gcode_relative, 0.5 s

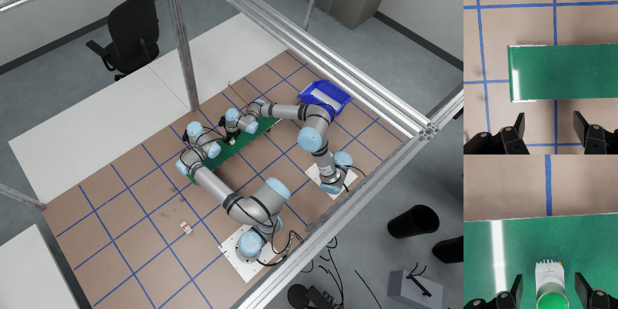R 581 2 98, 0 0 -100, -3 -100 0, 63. L 543 272 271, 0 0 -100, -1 -100 0, 62. Camera -110 585 1675, 35 -29 -89, -65 -76 0

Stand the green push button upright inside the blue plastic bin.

T1 G91 G1 X-0.6 Y0.8 Z1.0 A0.0 B0.0 C-0.1 S13.3
T2 G91 G1 X0.0 Y0.0 Z0.0 A0.0 B0.0 C0.0 S62.0
